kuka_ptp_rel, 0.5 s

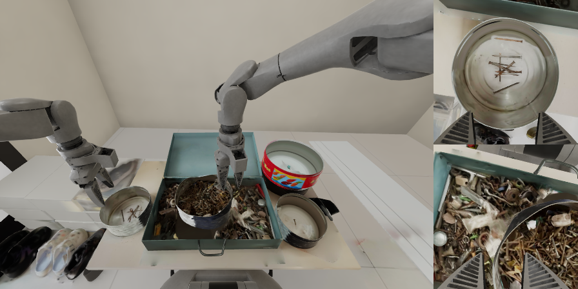R joints 65 -13 -131 -84 8 45 55, 435 -31 194, -8 -5 -100, -25 97 -3, 47. L joints -67 88 131 -112 -4 33 -74, 419 445 162, 0 0 -100, -99 -17 0, 77. Base. Camera 45 24 682, 80 0 -60, 0 -100 0

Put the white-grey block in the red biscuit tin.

R: PTP_REL {A1 -1.54, A2 11.55, A3 4.58, A4 3.60, A5 5.33, A6 0.12, A7 2.07}
R: GRIP(48.7)
L: GRIP(77.8)
